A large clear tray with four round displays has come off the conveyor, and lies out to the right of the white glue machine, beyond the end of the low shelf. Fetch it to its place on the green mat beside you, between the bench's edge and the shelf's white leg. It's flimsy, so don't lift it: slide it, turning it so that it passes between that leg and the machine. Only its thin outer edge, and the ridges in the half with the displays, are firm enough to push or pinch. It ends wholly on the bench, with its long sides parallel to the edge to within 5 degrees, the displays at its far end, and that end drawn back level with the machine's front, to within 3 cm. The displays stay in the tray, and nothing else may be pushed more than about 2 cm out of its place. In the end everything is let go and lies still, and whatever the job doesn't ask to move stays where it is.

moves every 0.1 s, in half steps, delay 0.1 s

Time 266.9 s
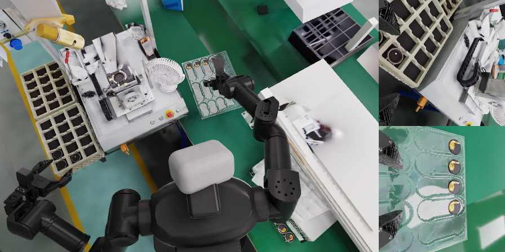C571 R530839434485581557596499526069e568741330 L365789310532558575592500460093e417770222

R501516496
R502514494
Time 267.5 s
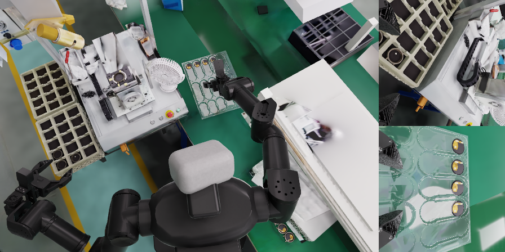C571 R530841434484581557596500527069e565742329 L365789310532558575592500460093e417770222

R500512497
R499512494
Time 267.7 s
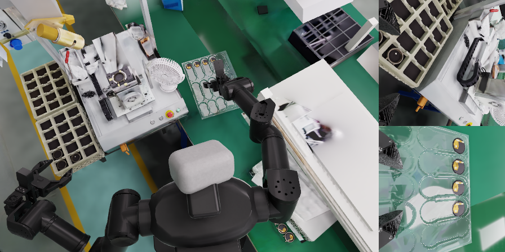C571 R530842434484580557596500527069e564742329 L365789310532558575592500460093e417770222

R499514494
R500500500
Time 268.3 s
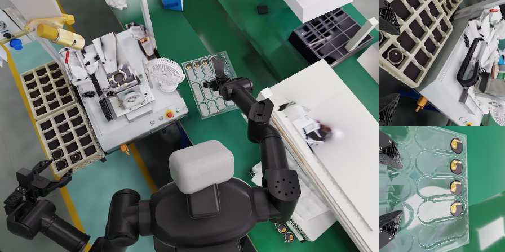C571 R530841435484580558596500527070e563742329 L365789310532558575592500460093e417770222

R500504497
R499500494500500500471
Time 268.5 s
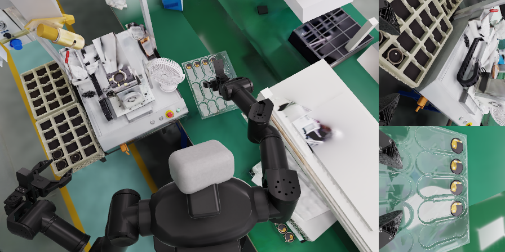C571 R530841435484580558596500527070e563742329 L365789310532558575592500460093e417770222

R501494493500500500471
R501494496500500500477
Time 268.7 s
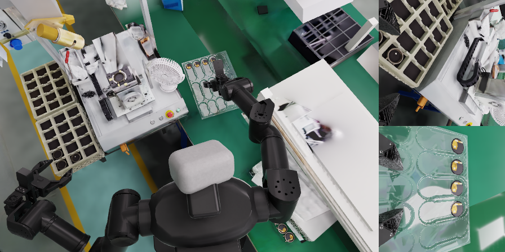C571 R530841434484580558596500527053e565742329 L365789310532558575592500460093e417770222

R503498497500500500488
R496498499497504500488
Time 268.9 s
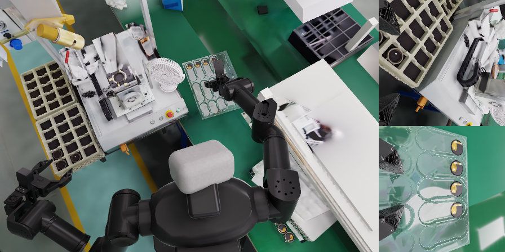C571 R530841434484580558596500527053e566742329 L365789310532558575592500460093e417770222

R492496501497506500488
R482494500500514500490
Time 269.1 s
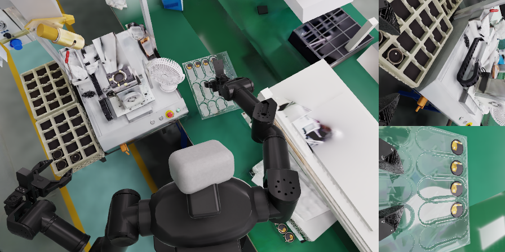C571 R529841434485581557597500525054e566742329 L365789310532558575592500460093e417770222

R473492501500522500490
R466498485500524503490
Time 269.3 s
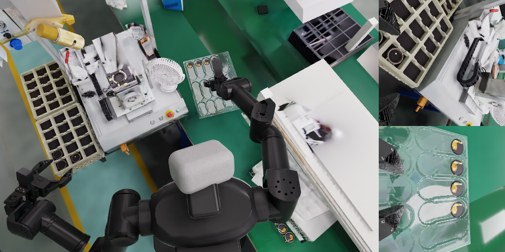C571 R528840434491581558599499517054e564742329 L365789310532558575592500460093e417770222

R472500472500528503490
R499506445496520502490
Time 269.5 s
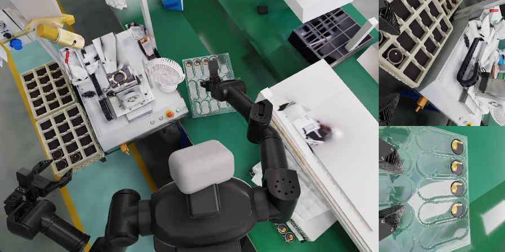C571 R526840431497581559600499506054e565744328 L365789310532558575592500460093e417770222

R508502427493510502490
R517500423493506502490
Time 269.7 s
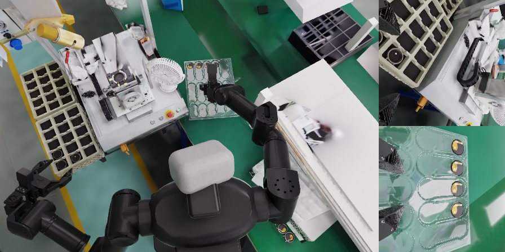C571 R527840424500582557600499502054e573746326 L365789310532558575592500460093e417770222

R506500420493502502490
R499500416493500502490
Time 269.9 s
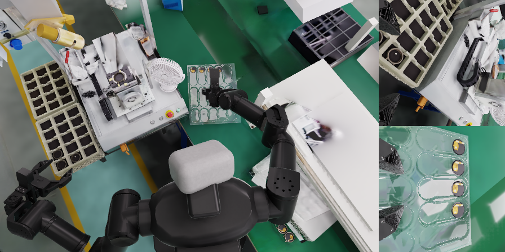C571 R529840416500583555600500500054e581748324 L365789310532558575592500460093e417770222

R500500418493500502490
R499502419493500502490
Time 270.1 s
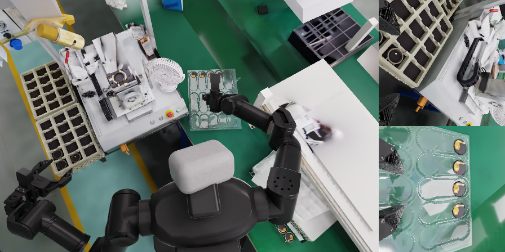C571 R529840408500585553600500500054e588749321 L365789310532558575592500460093e417770222

R499502419493500499490
R498500418
